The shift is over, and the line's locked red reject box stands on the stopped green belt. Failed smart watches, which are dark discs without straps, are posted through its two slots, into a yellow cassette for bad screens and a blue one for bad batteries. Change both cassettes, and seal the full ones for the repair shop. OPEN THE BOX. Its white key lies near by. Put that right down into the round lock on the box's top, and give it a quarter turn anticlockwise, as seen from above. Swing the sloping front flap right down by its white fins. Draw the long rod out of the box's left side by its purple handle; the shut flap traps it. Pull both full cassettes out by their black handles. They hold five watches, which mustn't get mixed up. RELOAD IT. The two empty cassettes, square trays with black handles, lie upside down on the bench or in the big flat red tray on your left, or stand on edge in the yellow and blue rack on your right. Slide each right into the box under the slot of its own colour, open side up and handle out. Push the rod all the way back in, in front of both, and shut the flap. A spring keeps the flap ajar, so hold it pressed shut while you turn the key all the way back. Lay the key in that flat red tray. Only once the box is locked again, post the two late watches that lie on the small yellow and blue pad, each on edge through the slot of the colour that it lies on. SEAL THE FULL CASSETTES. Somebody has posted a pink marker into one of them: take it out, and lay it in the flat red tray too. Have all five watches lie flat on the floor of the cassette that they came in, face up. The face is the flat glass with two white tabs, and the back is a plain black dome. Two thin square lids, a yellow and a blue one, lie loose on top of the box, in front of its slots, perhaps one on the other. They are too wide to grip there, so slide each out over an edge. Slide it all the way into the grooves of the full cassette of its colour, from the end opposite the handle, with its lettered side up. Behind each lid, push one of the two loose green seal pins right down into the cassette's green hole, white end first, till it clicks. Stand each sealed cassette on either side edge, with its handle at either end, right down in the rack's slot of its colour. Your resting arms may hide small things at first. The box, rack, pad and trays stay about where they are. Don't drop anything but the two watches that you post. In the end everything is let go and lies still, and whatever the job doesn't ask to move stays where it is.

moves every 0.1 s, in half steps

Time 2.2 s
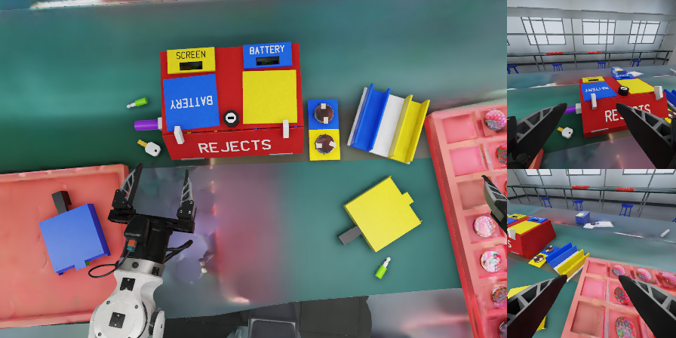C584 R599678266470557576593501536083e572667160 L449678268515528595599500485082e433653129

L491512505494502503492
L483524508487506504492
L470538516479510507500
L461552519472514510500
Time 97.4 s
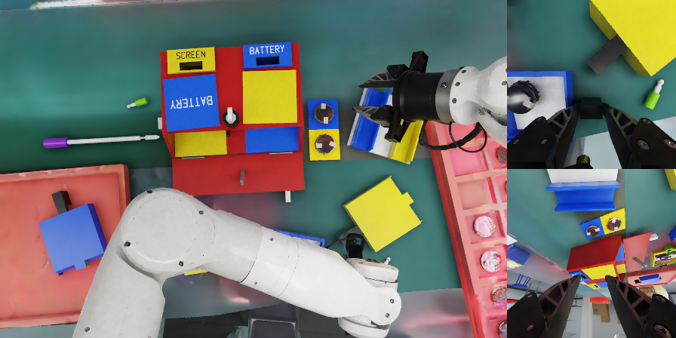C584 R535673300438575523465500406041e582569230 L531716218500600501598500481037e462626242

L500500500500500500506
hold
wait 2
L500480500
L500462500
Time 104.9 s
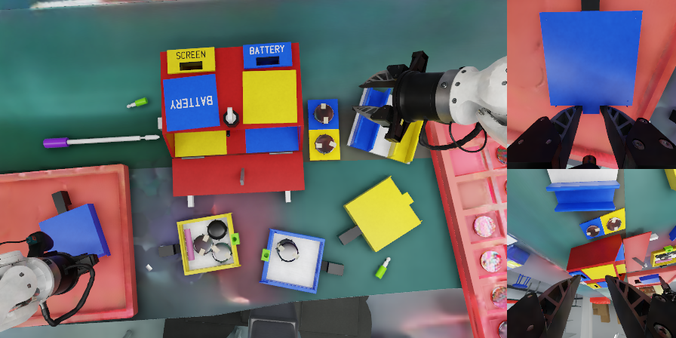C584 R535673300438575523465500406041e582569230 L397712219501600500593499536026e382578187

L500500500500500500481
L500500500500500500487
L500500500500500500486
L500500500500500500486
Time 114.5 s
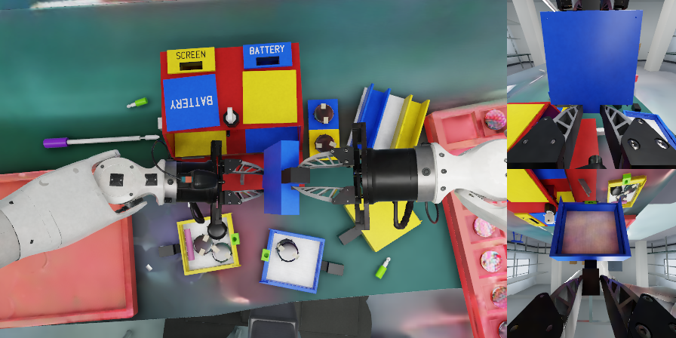C584 R505643261403525500500500400023e599573216 L498681262597526499499501400024e398603228

R500500500500500500484
R500500500500500500487
R500500500500500500487
R500500500500500500487
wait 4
L500500500500500500516
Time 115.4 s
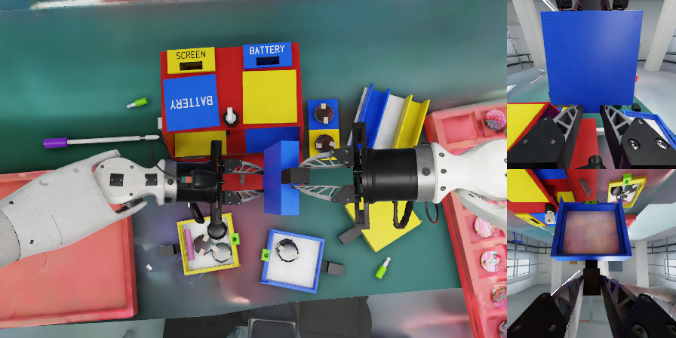C584 R505643262403525501500500400022e599573216 L498681262597526499499501400025e398603228

L500500500500500500516
L500500500500500500512
hold
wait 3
L486496500
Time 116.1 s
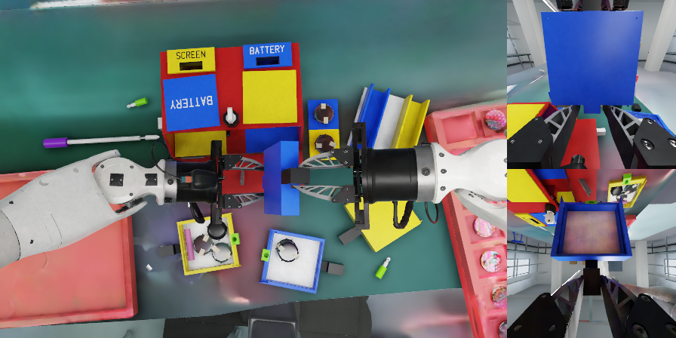C584 R505643261403525500500500400022e599573216 L497681262597526499499501400038e398603227

L470492500
L464490501
L472492500
L478494501
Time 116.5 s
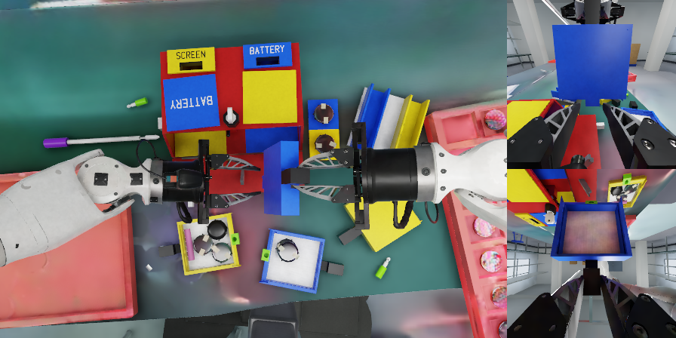C584 R505643261403525500500500400022e599573216 L492680262597526499499501400038e395602224

L480496499
L482496500
L488498500
L488498500
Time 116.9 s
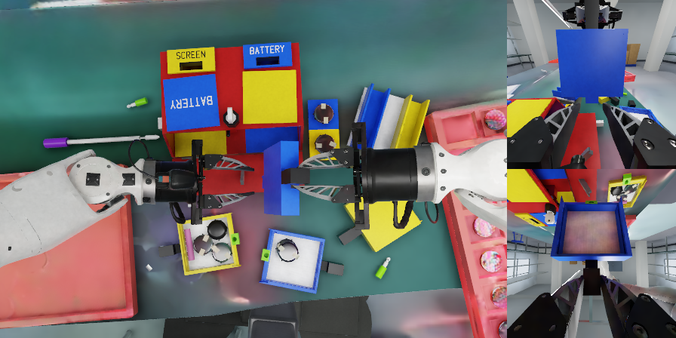C584 R505643261403525500500500400022e599573216 L489679262597526499499501400038e394601223

L486498500
L484496502
L490498501
L494500501
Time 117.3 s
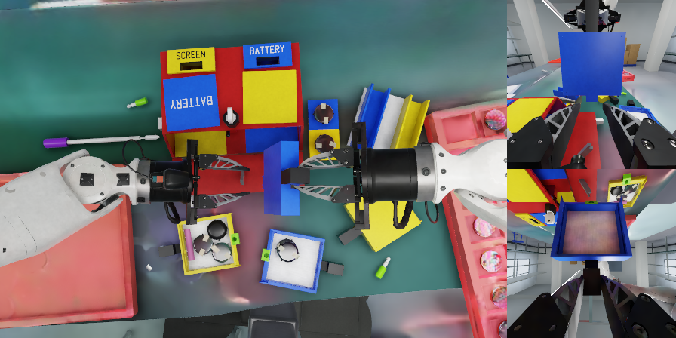C584 R505643261403525500500500400022e599573216 L487678262597526499499501400038e393601221

hold
hold
L474498500
L450496499
L433496503
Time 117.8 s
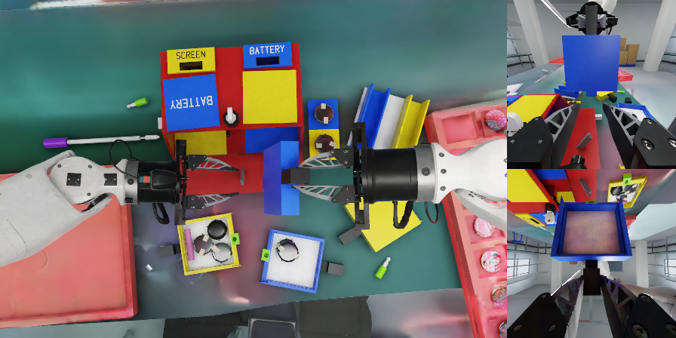C584 R505643261403525500500500400022e599573216 L481678262597526498498500400038e390601219

L429496505
L429496505
L449498503
L457498502
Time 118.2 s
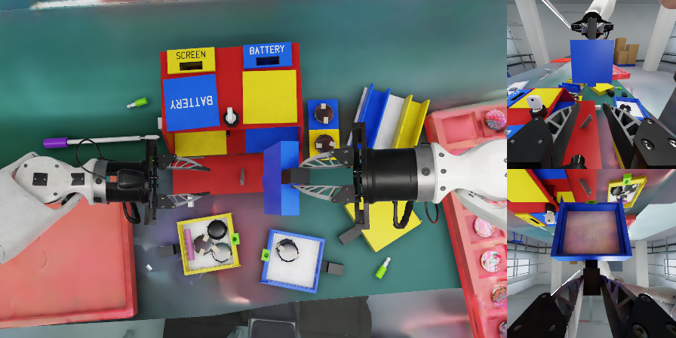C584 R505643261403525500500500400022e599573216 L469677262597526499498500400038e387600214

L459496503
L461498503
L469498502
L476498501
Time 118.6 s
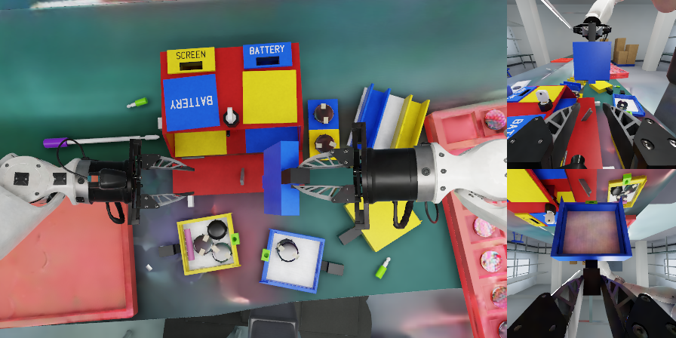C584 R505643261403525500500500400022e599573216 L462676262597526499499500400038e385601211

L482498502
L486500502e494510487
L484500502e492512487
L484500500
